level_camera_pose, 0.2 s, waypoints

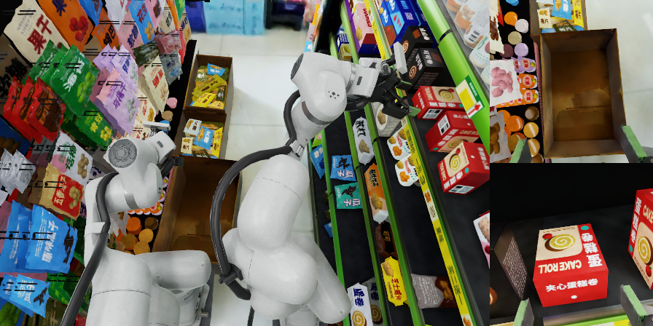R 460 578 556, 96 27 -7, -7 0 -100, 88. L -273 862 529, 2 88 47, 100 0 -4, 88. Camera 615, 0 85 52, 100 -1 0
R615645389596527493493500400088 L432716382502588547600500496088

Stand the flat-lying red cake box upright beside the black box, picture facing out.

R618645389596526492492500400088
